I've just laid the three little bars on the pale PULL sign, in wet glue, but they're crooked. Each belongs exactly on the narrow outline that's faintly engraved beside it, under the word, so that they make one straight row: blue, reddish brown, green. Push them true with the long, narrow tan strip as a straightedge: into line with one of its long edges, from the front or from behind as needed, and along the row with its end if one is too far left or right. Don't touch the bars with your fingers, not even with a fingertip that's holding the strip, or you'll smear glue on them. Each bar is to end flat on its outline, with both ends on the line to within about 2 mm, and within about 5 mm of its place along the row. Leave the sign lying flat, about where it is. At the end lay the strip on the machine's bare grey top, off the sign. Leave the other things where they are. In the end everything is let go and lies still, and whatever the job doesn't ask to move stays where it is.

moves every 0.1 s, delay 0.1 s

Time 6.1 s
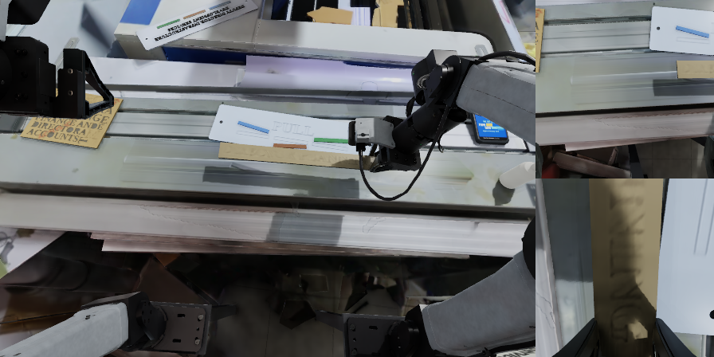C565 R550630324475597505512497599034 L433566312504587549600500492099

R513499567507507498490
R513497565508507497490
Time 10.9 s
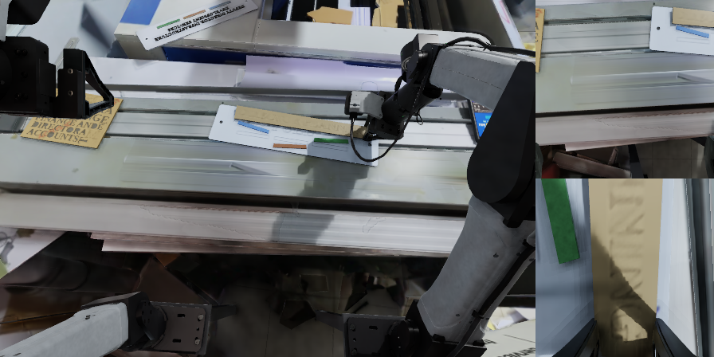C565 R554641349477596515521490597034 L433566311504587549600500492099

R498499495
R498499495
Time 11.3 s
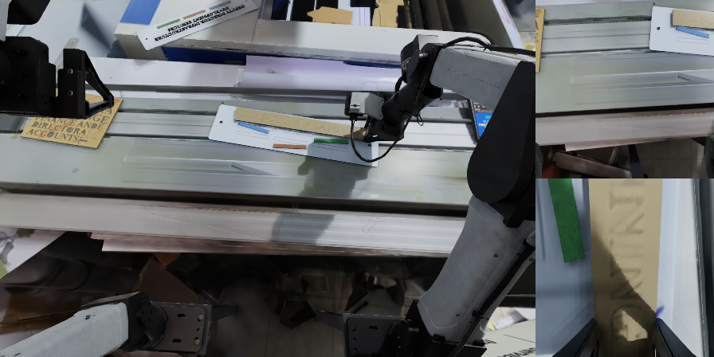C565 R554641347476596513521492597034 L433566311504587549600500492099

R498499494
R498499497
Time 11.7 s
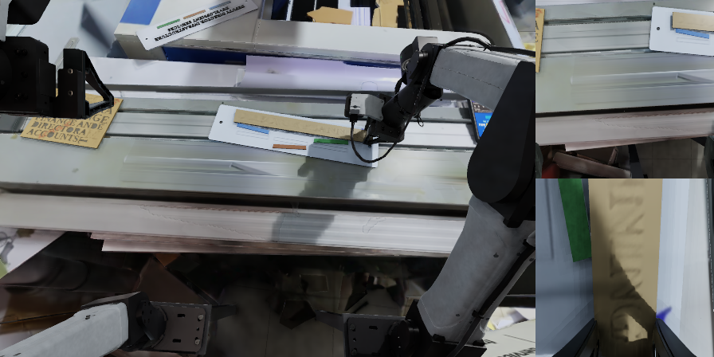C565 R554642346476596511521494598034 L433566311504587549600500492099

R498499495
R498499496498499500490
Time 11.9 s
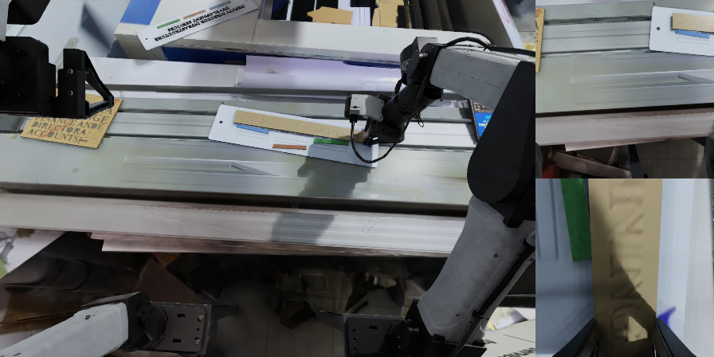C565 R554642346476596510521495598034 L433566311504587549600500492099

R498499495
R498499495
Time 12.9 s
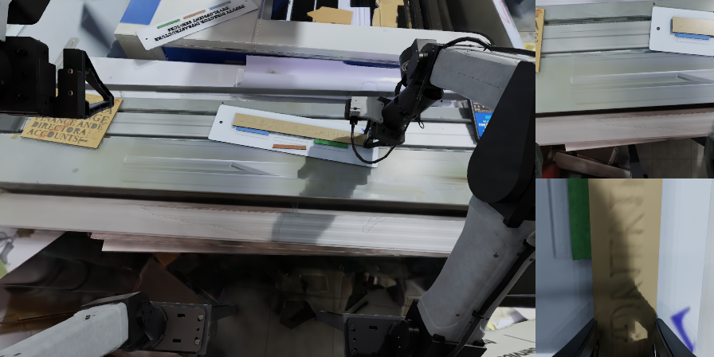C565 R554642343475597507521498598034 L433566311504587549600500492099

R498498497
R498498499
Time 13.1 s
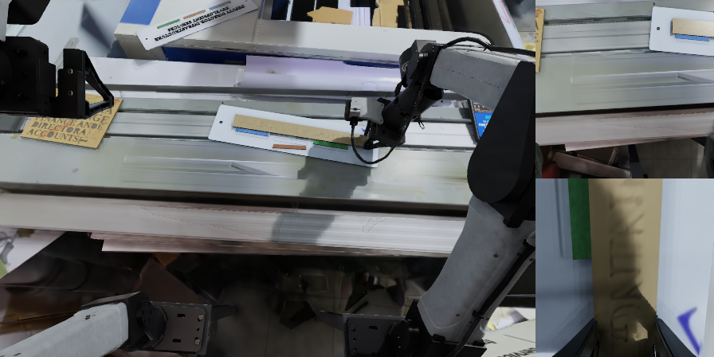C565 R554642343475597506521499598034 L433566311504587549600500492099

R498498498
R498498498
R498498498
R498498498
R498498498
R498498498
R498498498
R499498498
R500498498
R500498499
hold
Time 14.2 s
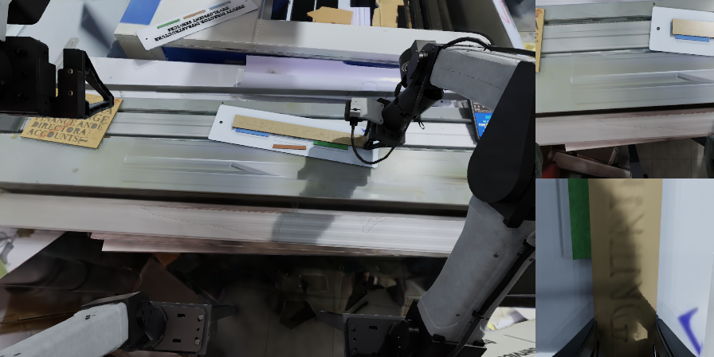C565 R554642342475597505520500598034 L433566311504587549600500492099

hold
hold
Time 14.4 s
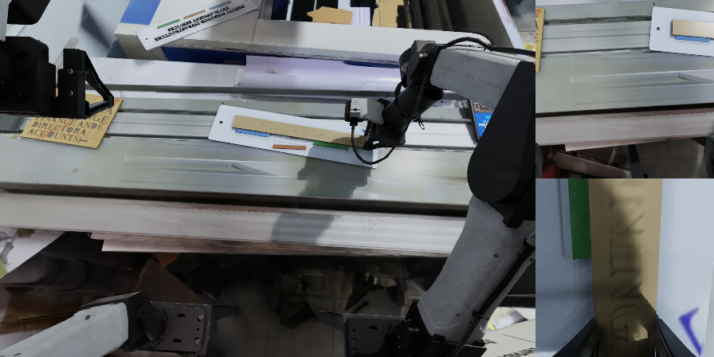C565 R553642342475597505520500598034 L433566311504587549600500492099

hold
R500498500500500499490
R500498500
R500498501
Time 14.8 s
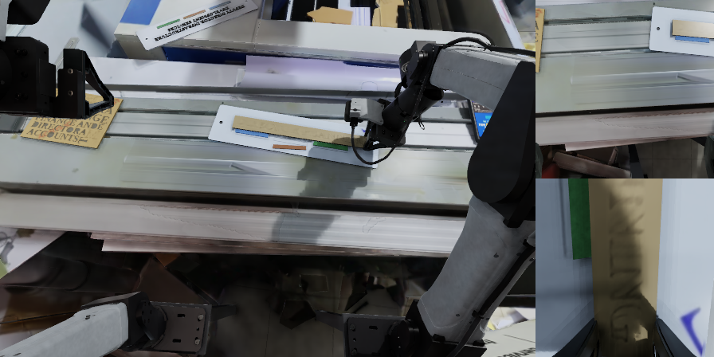C565 R553642342475597505520501598034 L433566311504587549600500492099

R500498502500501499490
R500498502
R500498502
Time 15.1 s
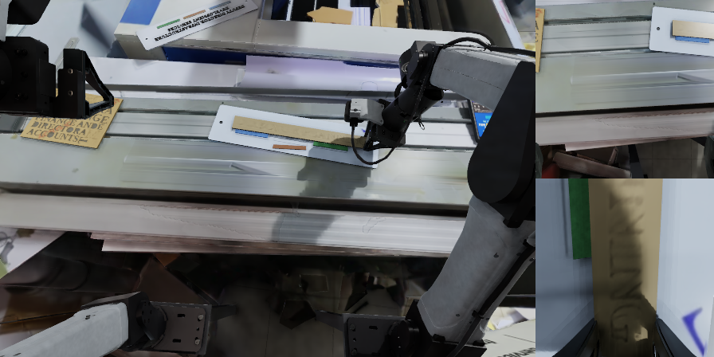C565 R553642342475597504520501598034 L433566311504587549600500492099

R500498502
R500498501500501500490
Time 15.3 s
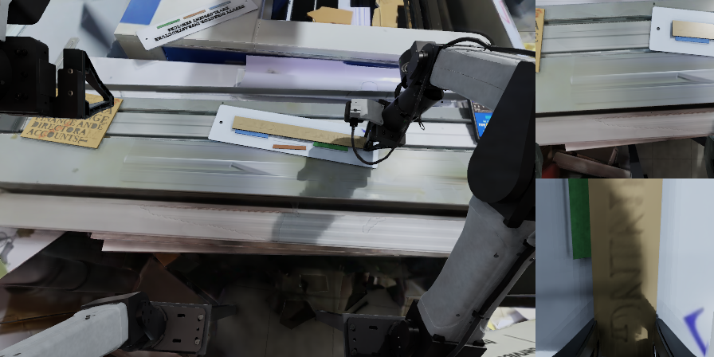C565 R553642341475597504520501598034 L433566311504587549600500492099

R499498500
R499498499499501500490
R499498498
R499498499
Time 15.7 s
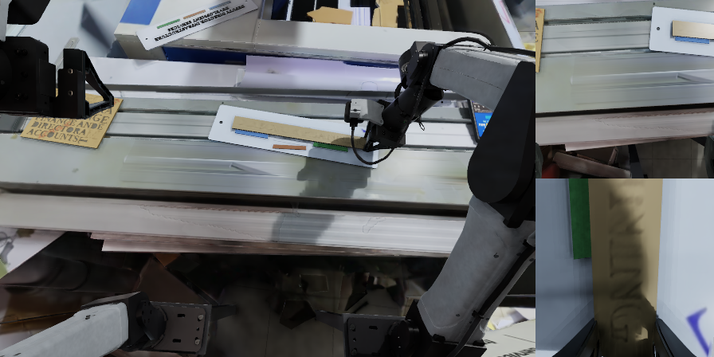C565 R553642341475597503521502598034 L433566311504587549600500492099

R499498499499500500490
R499498498
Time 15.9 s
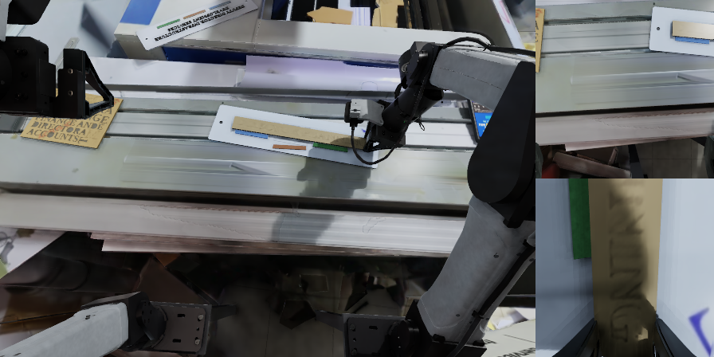C565 R553642341475597503521503598034 L433566311504587549600500492099

R499498500
R500498501
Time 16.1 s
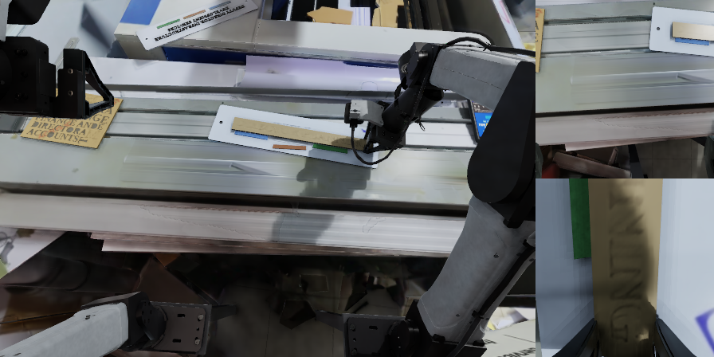C565 R553642340475597501521504598034 L433566311504587549600500492099

R500498501
R500498501
R500498501
R500498501
R500498501
R500498501
R500498501
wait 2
R501499505502501501490
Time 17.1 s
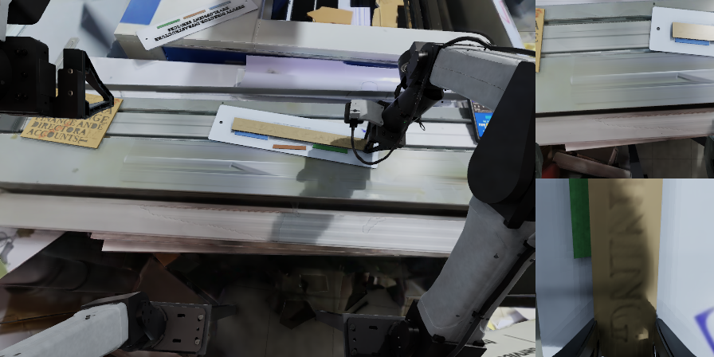C565 R553641340475597502521504598034 L433566311504587549600500492099

R502499510504501500490
R503494512505501501490
R503489513506500502490
R502474511505500502490
R501460510505500502490
R495459490500501503490
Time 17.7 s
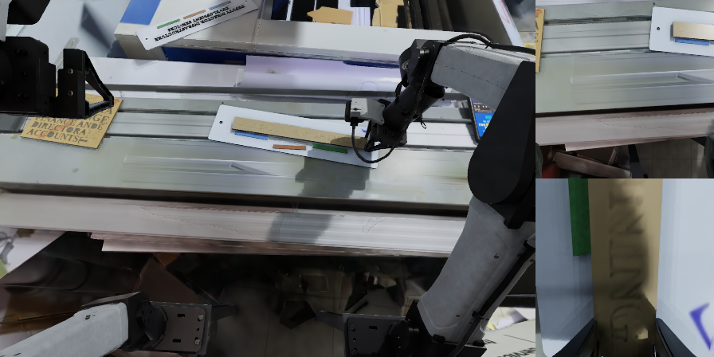C565 R553639340476597501521504598034 L433566311504587549600500492099

R490467471495502504490
R486481455490503504490
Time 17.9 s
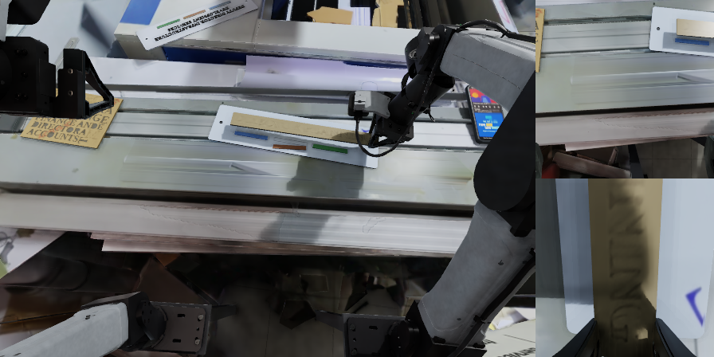C565 R553632338476597500521505598034 L433566311504587549600500492099

R484496446486504505490
R485511459488504505490
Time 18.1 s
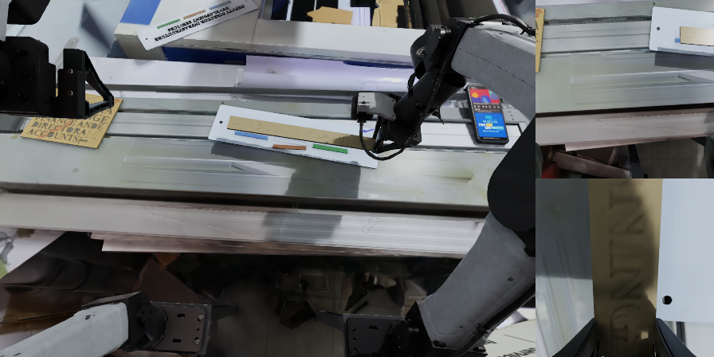C565 R552628329475597495521511597034 L433566311504587549600500492099

R488520474492504504490
R492524489496503504490
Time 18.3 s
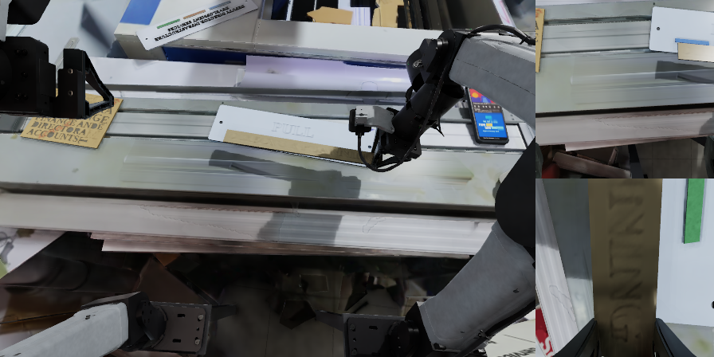C565 R550630322475596488522518596034 L433566311504587549600500492099

R493524496498503504490
R494516499499503504490
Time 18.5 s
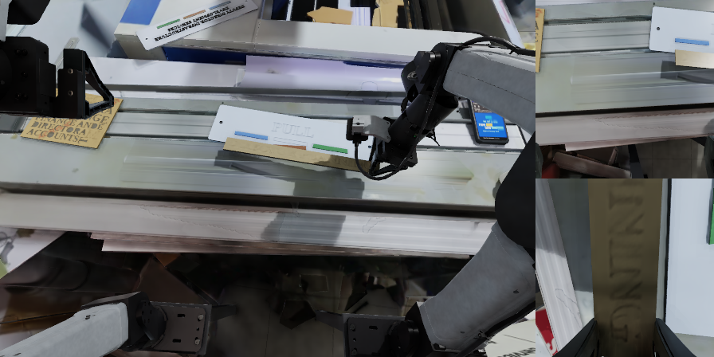C565 R550633320475596487522519596034 L433566311504587549600500492099

R494511498498503504490
R494508498498502504490
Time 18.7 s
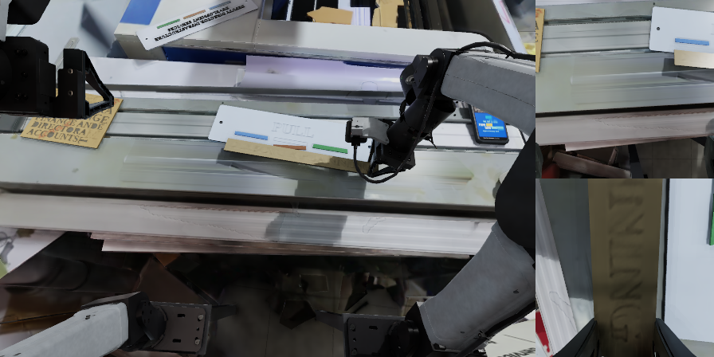C565 R550635320475596487523518596034 L433566311504587549600500492099

R494507500498502504490
R494507499498502504490
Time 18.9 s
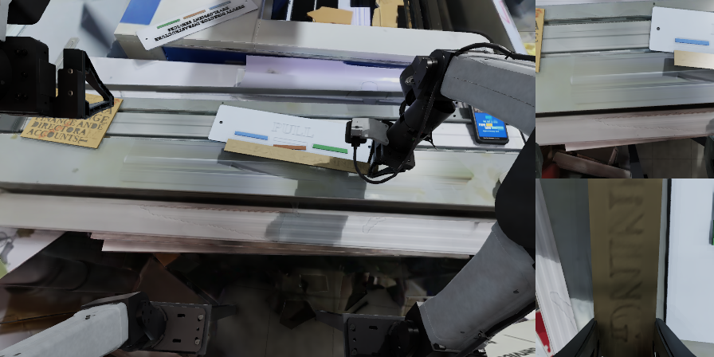C565 R550635320475596487523519596034 L433566311504587549600500492099

R494507499498502504490
R495507499498501503490
